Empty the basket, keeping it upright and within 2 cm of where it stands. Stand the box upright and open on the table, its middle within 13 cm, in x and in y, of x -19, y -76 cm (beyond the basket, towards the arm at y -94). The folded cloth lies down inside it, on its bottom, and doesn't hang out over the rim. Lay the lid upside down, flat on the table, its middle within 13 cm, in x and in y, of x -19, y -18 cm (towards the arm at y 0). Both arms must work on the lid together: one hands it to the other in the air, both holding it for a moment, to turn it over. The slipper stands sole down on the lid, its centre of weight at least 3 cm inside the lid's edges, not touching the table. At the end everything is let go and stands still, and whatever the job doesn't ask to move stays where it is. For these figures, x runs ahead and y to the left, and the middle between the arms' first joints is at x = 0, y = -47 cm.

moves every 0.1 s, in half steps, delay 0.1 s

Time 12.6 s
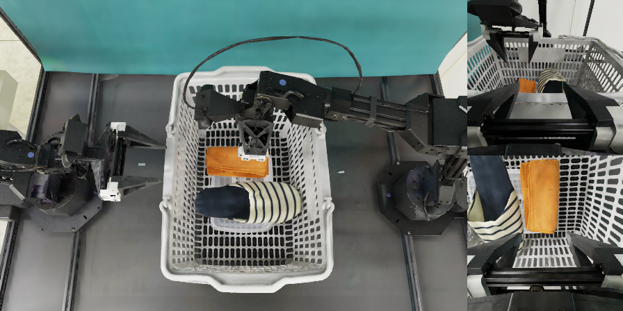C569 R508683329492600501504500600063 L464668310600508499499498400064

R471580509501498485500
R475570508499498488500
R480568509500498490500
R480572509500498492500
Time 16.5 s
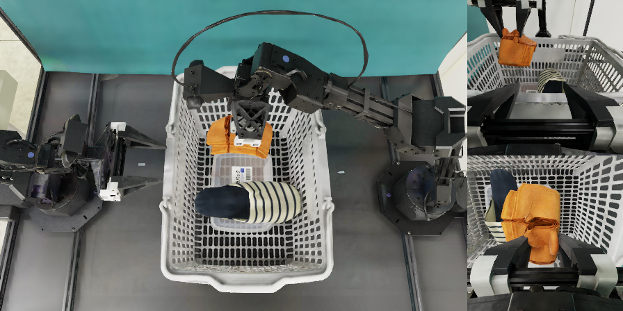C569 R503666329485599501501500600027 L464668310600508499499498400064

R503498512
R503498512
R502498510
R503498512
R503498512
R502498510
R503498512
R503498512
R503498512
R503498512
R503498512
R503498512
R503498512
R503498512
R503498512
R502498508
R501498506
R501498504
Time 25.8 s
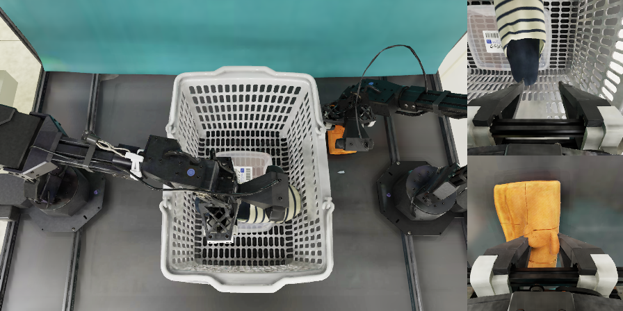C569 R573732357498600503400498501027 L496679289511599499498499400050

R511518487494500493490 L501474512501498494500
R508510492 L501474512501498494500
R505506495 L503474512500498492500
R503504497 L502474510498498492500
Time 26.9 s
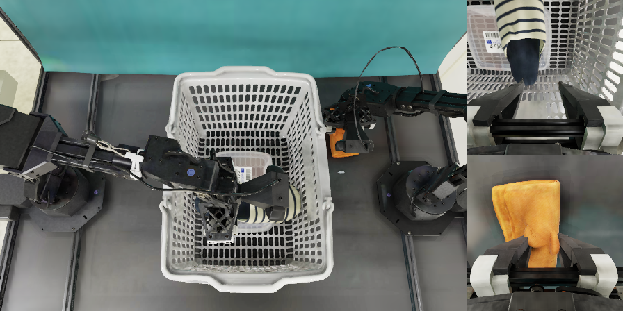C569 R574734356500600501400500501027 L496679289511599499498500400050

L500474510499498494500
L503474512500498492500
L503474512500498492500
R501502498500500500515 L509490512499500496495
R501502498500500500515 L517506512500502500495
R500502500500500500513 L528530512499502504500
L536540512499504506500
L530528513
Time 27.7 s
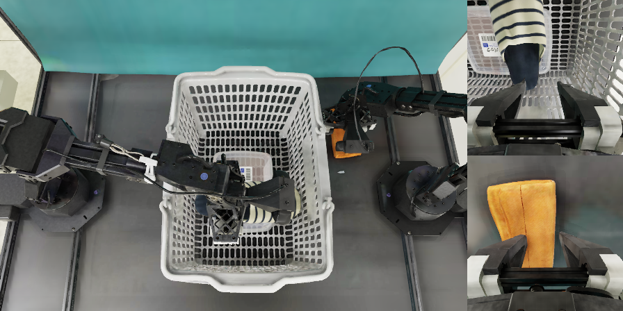C569 R574734356501600500400501501041 L499688289505600500496500400045

R500484500 L526524512498502500500
R500470500 L523524511498502499500
R498454500 L521530511
R493446504 L515528511499500496500
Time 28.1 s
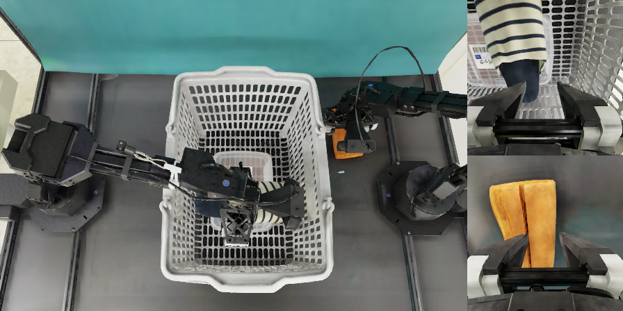C569 R575731355502600499400502501041 L503697289501600499494499400045

R493430504 L506532509
R492422502 L502534510
R492440502 L502516510
R492448500 L502506510
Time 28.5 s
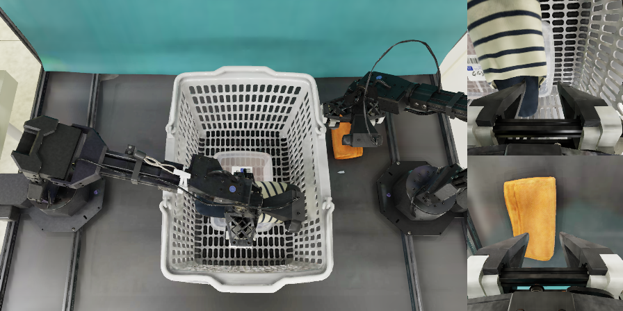C569 R575722355502600499400502502041 L504704289501600499494499400045

R491448498 L500502510
R491448498 L500502510
R491454498 L500498510
R490462500 L502494510
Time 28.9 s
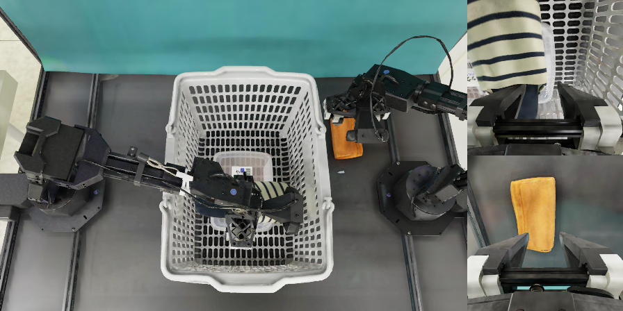C569 R575715354502600499400502502041 L504708289501600499494499400045

R490468500 L502490510
R490470502 L500484510
R490472502 L500482510
R490474502 L502480510
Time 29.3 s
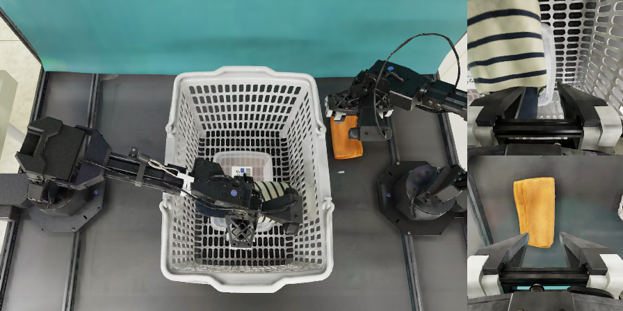C569 R575710353502600499400502502041 L504710289501600499494499400045

R492474500 L502478510
R492476502 L500480510
R490480502 L500480510
R490486502 L502478510
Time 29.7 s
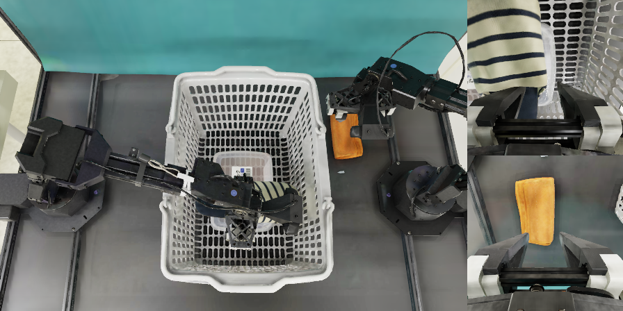C569 R575708353502600499400502502041 L504710289501600499494499400045

R490490502 L502478510
R491490504 L502478510
R491490504 L502478510
R491490504 L502478510
R491490504 L502480510
R491490504 L502480510
R492492502 L501482506
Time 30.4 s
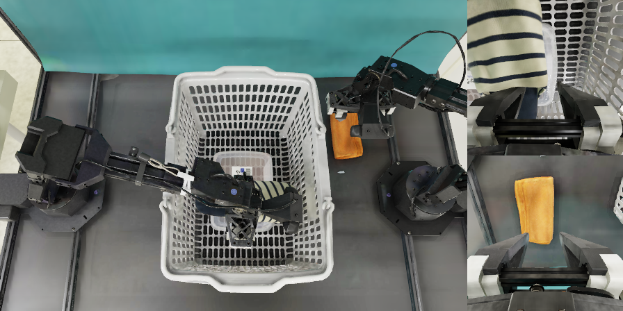C569 R575707353502600500400502502041 L504710290501600499495499400045

R496496501 L501482504
L500482502
L500482502
L500482502
L500482500
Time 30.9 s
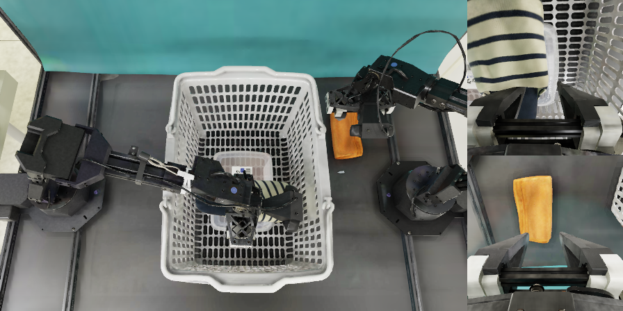C569 R574707353501600500400501502041 L504710290501600499495499400045

L500488502
L500494500
hold
hold
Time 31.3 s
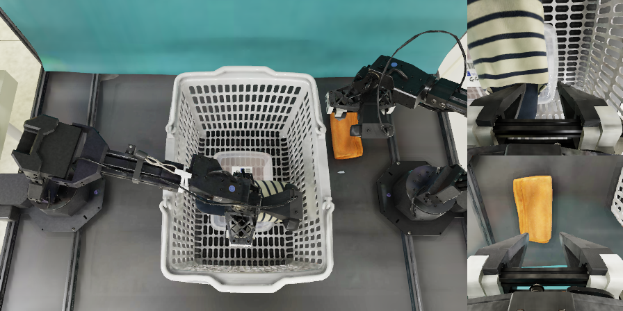C569 R574707353501600500400501502041 L504708290503600499495499400045

R499480496500500500522 L498506499
R499460494500500500522 L497512495501502504500
R500438490500500500512 L496516493
R499426488 L494520491
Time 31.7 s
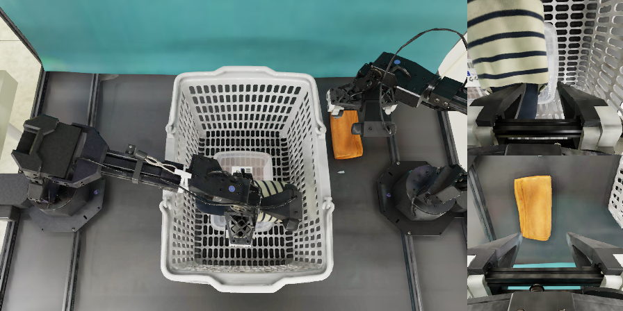C569 R574702353501600501400501502062 L504708290502600499495499400045

R502430489 L496522491501502506500
R500430484500504500500 L498520490
R499426480500510500500 L498518492
R498418476500512500500 L500516492
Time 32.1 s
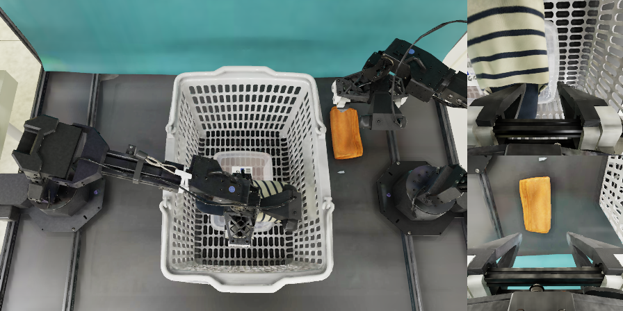C569 R574690351501600501400501504062 L503709290501600499495499400045

R500448484500508500500 L500516492
R498456476500518500500 L500516492500502502460
R496456468500532498500 L500516492500502502460
R494454460498538499500 L500516492500502502469
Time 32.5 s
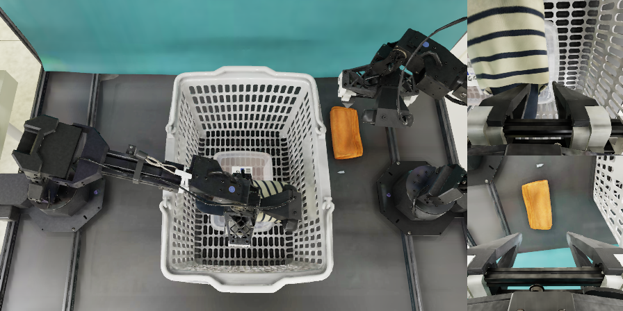C569 R574678346501600501402501519062 L504709290501600499495499400011

R496458458498538500500 L498516492501500504489
R496460458500540500500 L496498493
R494460458500540500500 L494480491
R494460458500538500500 L496456491
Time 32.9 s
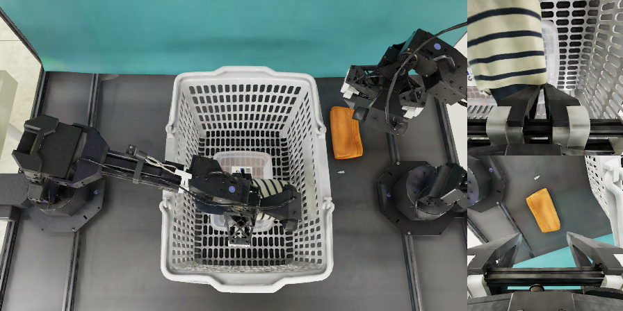C569 R573672340501600501409500541062 L503709291500600500495500400002

R494462458500540500500 L498432490
R494464460500538500500 L497416488
R495466462500534500500 L497410488
R497472472500526498500 L497408488499502494499
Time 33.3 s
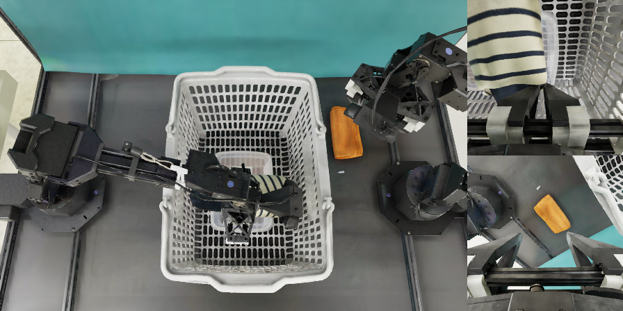C569 R572664332501600501425500566062 L501697291498600500495500400001

R497478478500520498500 L497408486498502492499
R498488490500512500500 L497406488499502488499
R497496497 L499406488499502488499
L499414488499502488499
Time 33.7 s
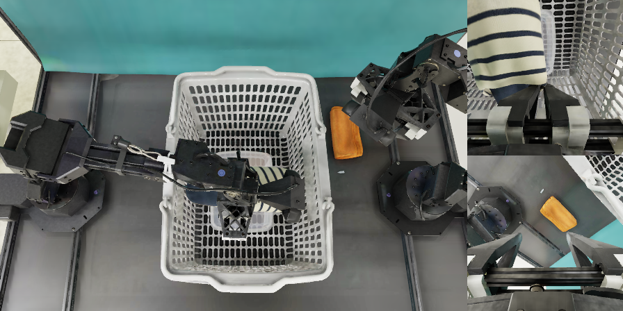C569 R572661329501600501431500572062 L501684291501600500494500400001

L501422487499500488499
L502436489500500490499
L502444489500502490499
L502454489498502492499
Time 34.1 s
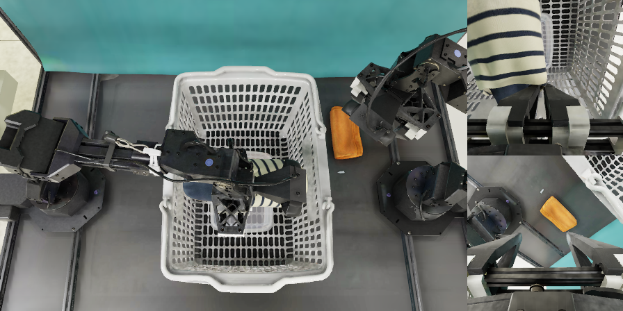C569 R572661329501600501431500572062 L500673291506600499494500400001

L502462489499500494499
L502470489499500494499
L502474489
L502478489501502494499
